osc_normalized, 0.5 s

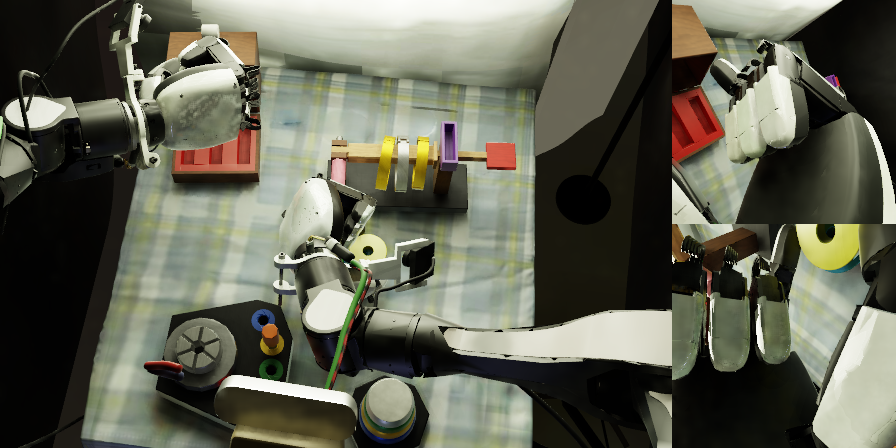R 447 -50 38, 9 -20 -98, -88 -48 1, 43, tips 42 106 69, 45 38 74, 27 75 4, 41 71 -10, 53 70 -27. L 611 153 147, 75 7 -65, 9 -100 0, 39, tips 18 -104 83, 18 -39 84, 19 -74 17, 37 -73 8, 51 -74 -6. Camera 11 -50 1016, 43 4 -90, 8 -100 0

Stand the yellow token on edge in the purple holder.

[0.061, -0.108, 0.256, 0.425, 0.160, -0.062, 0.38, 0.000, 0.000, 0.000, 0.000, 0.000, 0.000, 0.000, 0.000, 0.000, 0.000, 0.000, 0.000, 0.000, 0.000, 0.000, 0.000, 0.000, 0.000, 0.000, 0.000, 0.000, 0.07, 0.000, 0.000, 0.000, 0.000, 0.000, 0.000, 0.000, 0.000, 0.000, 0.000, 0.000, 0.000, 0.000, 0.000, 0.000]
